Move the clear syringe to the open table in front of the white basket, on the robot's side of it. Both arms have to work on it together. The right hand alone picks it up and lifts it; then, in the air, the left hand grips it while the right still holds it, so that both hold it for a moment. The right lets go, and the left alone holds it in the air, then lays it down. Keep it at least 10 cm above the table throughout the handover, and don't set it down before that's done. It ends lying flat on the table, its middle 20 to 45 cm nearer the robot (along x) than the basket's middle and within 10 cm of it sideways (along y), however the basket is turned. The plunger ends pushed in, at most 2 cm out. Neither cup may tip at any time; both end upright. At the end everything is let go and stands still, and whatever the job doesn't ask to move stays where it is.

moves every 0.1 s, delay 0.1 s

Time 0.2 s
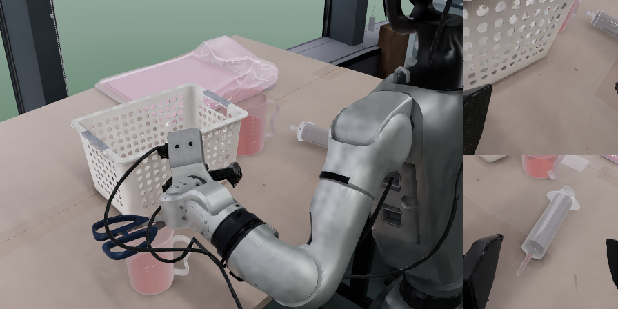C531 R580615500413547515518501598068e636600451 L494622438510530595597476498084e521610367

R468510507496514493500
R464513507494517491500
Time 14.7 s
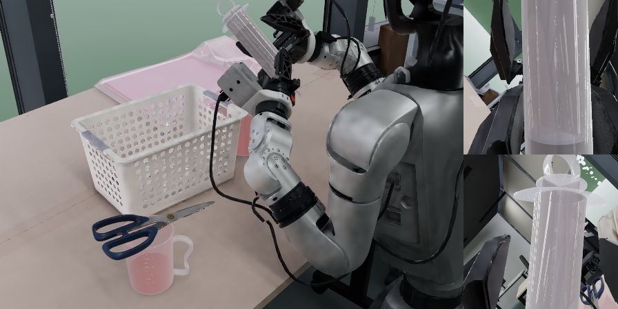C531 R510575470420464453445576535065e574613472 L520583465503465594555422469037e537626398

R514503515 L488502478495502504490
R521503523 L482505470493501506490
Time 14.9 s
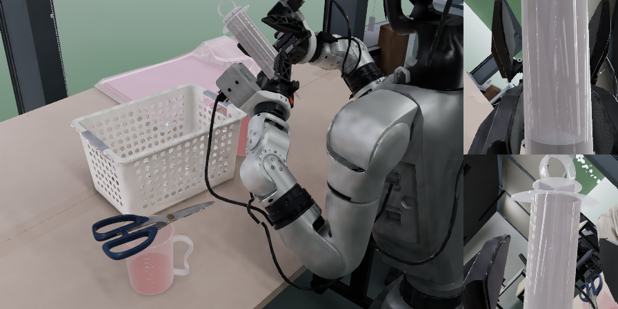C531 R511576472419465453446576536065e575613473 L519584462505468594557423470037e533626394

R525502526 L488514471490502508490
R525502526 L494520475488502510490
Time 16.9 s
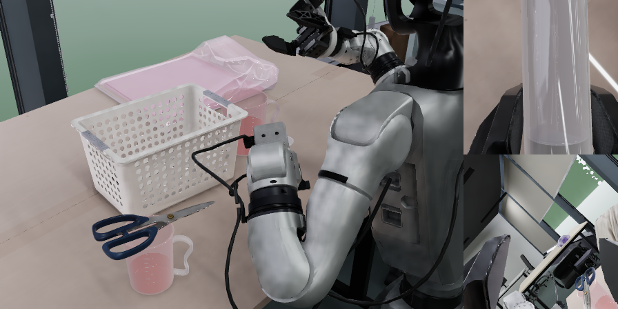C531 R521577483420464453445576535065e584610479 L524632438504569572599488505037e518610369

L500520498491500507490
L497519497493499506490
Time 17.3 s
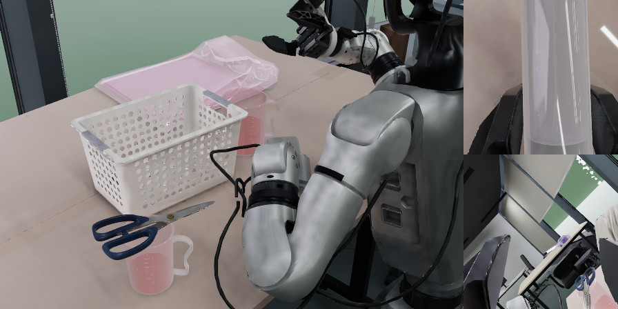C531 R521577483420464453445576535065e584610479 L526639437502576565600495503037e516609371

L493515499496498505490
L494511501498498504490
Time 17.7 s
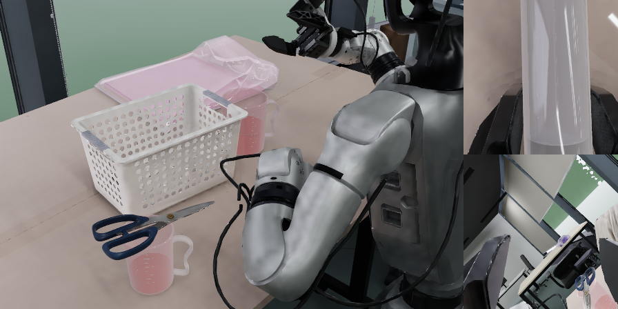C531 R521577483420464453445576535065e584610479 L527643436500579562600498502037e516609371

L493507500499498503490e498497499
L493508500499498503490e497497500
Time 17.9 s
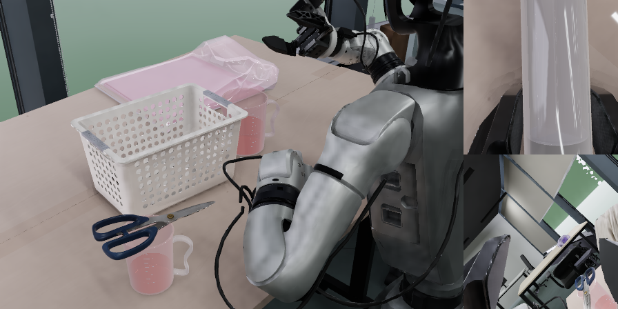C531 R521577483420464453445576535065e584610479 L526645436499579561600499502037e516609371

L494507500499498503490
L493504501500497503490
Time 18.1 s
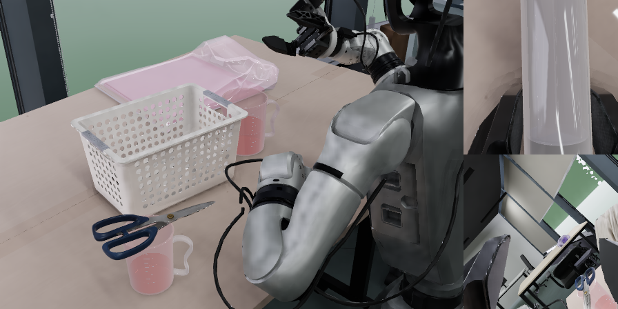C531 R521577483420464453445576535065e584610479 L527646436499580560600500502037e515609371

L493502501500498502490
L492500502500498502490
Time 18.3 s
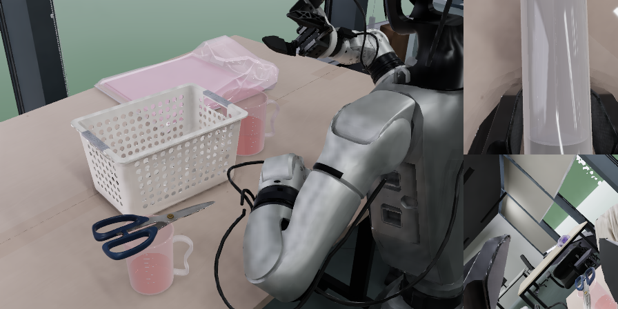C531 R521577483420464453445576535065e584610479 L527647436499580560600500502037e515609371

L492500501
L493500501500498502490
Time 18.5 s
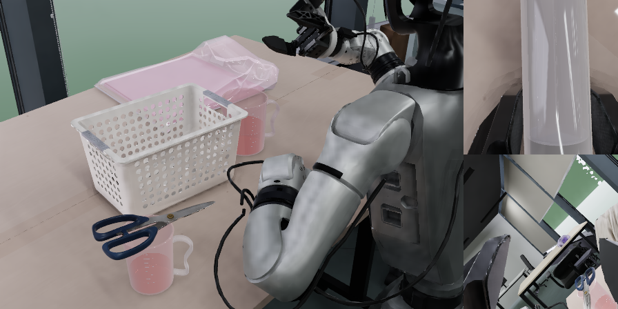C531 R521577483420464453445576535065e584610479 L526647436498580560600501502037e515609371

L493500500
L494500500
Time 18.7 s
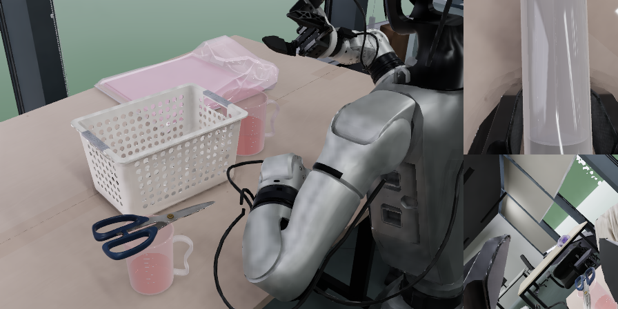C531 R521577483420464453445576535065e584610479 L526647436498580560600501502037e515609372

L495499500
L497500500
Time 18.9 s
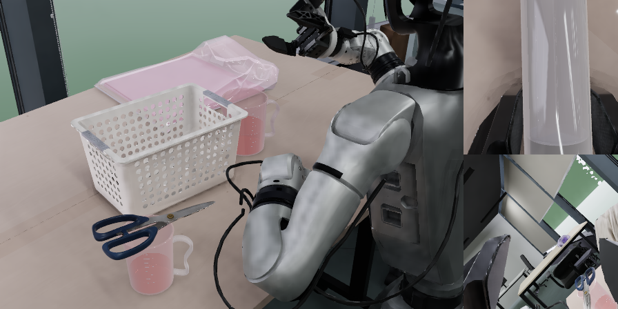C531 R521577483420464453445576535065e584610479 L526647436497580560600501503037e515609371

L498500500
hold
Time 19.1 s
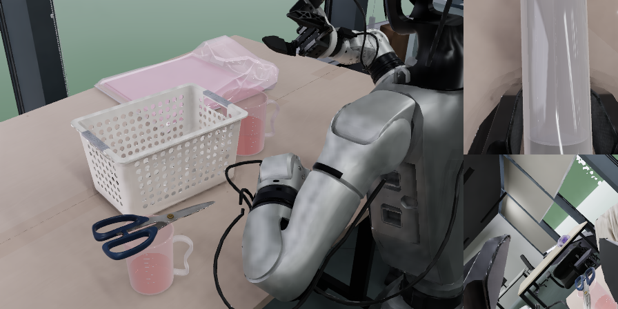C531 R521577483420464453445576535065e584610479 L525647436496580560600502503037e515609371

hold
hold
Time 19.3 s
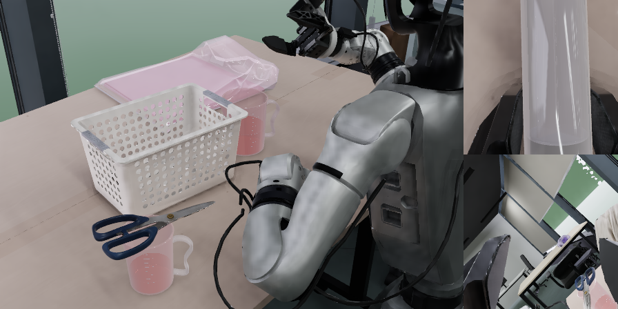C531 R521577483420464453445576535065e584610479 L525647436496580560600502503037e515609371

L500500500500500500536
L500500500500500500536
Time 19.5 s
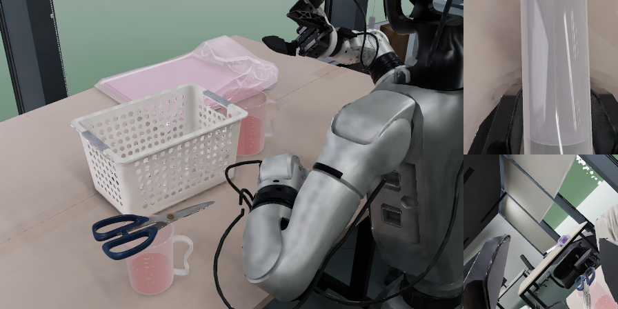C531 R521577483420464453445576535065e584610479 L525647436496580560600502504041e515609371

L500500500500500500530
L500500500500500500510
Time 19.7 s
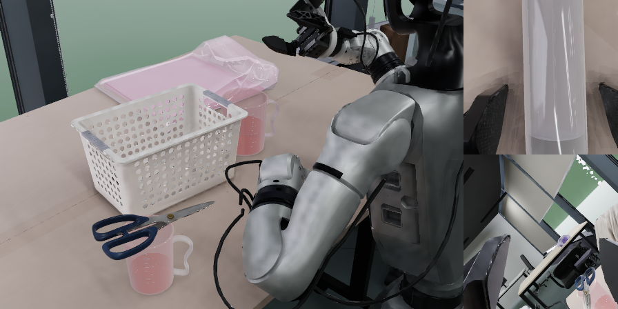C531 R521577483420464453445576535065e584610479 L525647436496580560600502504070e515609371

hold
hold
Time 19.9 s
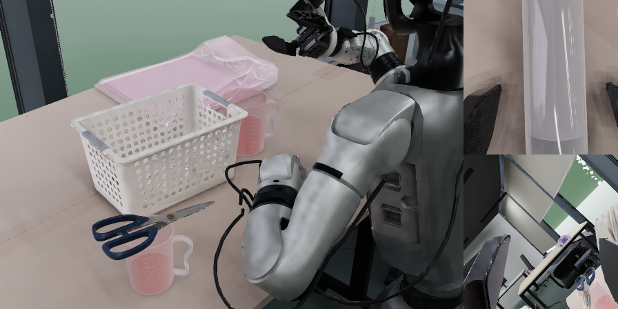C531 R521577483420464453445576535065e584610479 L525647436496580560600502504071e515609371

hold
L500489502502501500500
L500479504504502500500
L502462510508506499500
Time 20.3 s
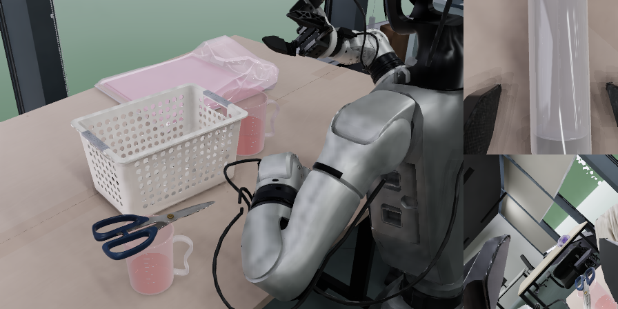C531 R521577483420464453445576535065e584610479 L524644437495578562600503504071e514608372

L503451514511510499500
L504454514511511498500
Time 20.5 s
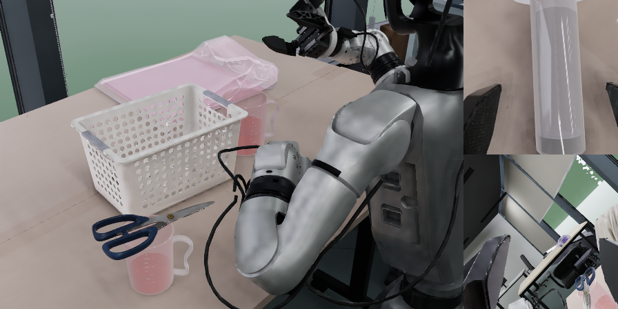C531 R521577483420464453445576535065e584610479 L523635440498574567600503499071e511606373

L505462511510510497500
L505479506506506497500
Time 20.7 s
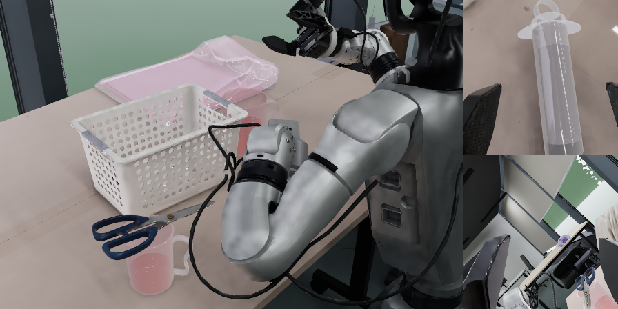C531 R521577483420464453445576535065e584610479 L524629442503570571600503493071e508603374

L502490503503502499500
L502497501
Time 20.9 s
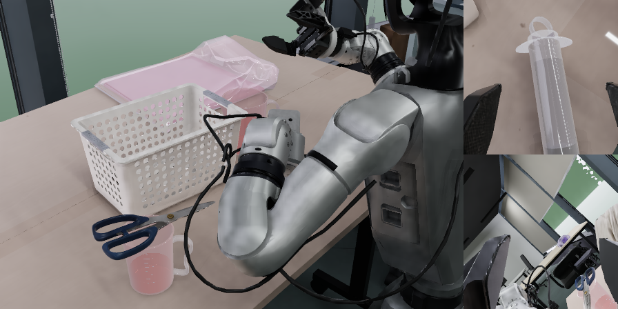C531 R521577483420464453445576535065e584610479 L524627442505568573600502491071e508602374

L501498501
hold
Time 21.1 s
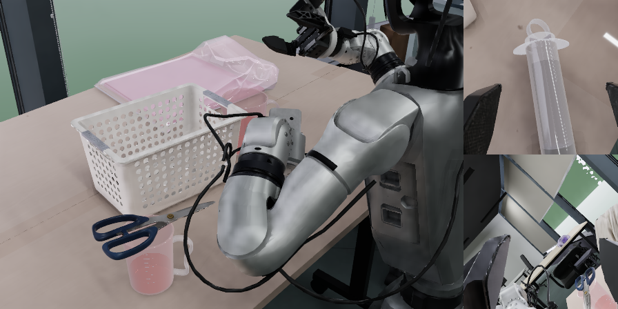C531 R521577483420464453445576535065e584610479 L524626442505568573600502491071e508602374

hold
hold
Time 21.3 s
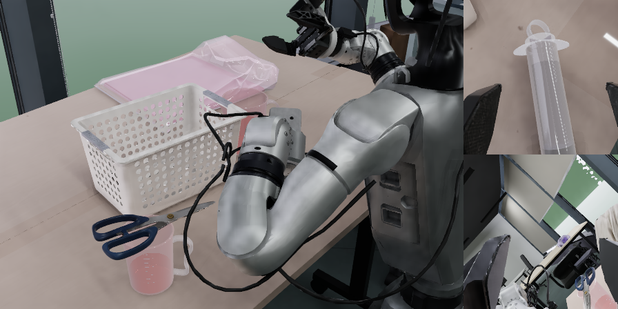C531 R521577483420464453445576535065e584610479 L524626442505568573600502491071e508602374

hold
hold
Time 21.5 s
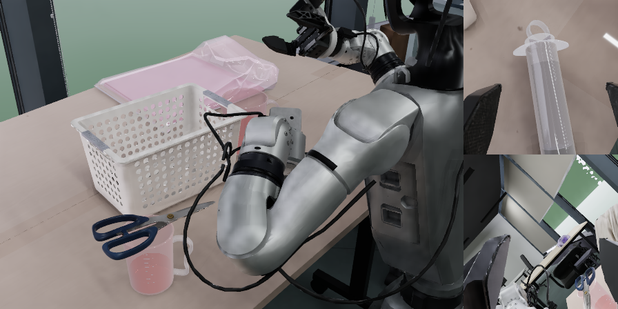C531 R521577483420464453445576535065e584610479 L524626442505568573600502491071e508602374

hold
hold
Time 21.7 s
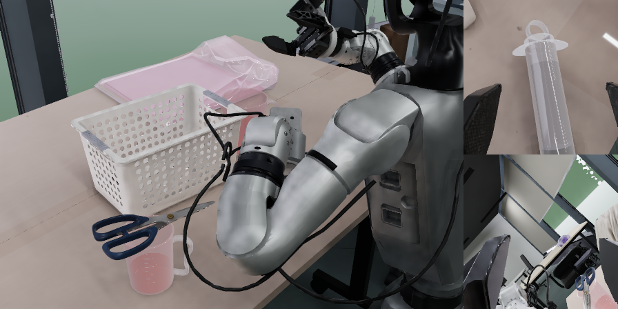C531 R521577483420464453445576535065e584610479 L525626442505568573600502491071e507602374

hold
hold
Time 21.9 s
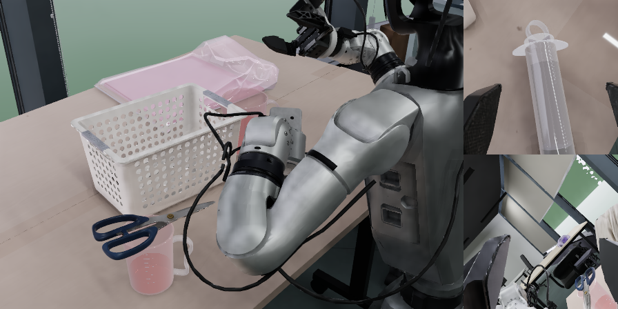C531 R521577483420464453445576535065e584610479 L525626442505568573600502491071e507602374

hold
hold
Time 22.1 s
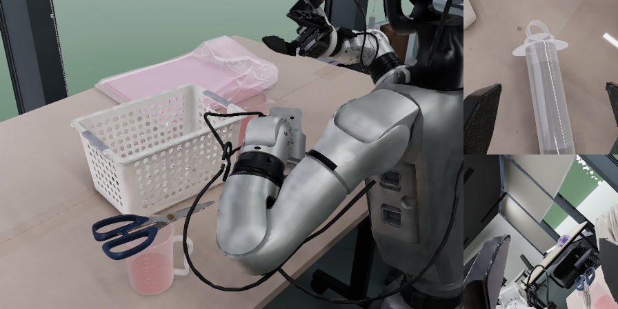C531 R521577483420464453445576535065e584610479 L525626442505568573600502491071e507602374

hold
hold
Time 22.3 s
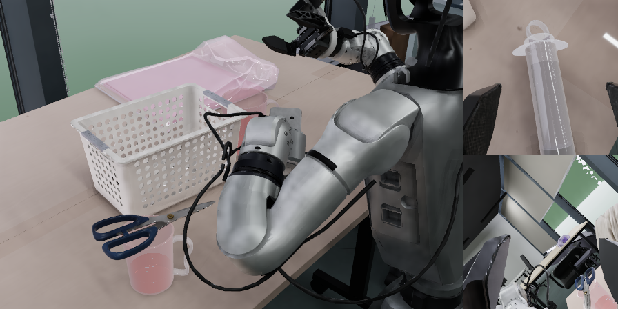C531 R521577483420464453445576535065e584610479 L524626442505568573600502491071e507602374

hold
hold
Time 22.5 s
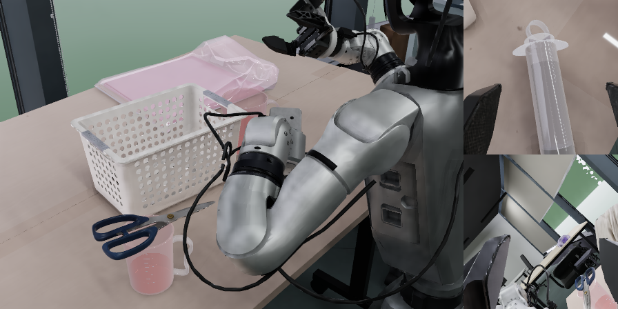C531 R521577483420464453445576535065e584610479 L524626442505568573600502491071e507602374

done
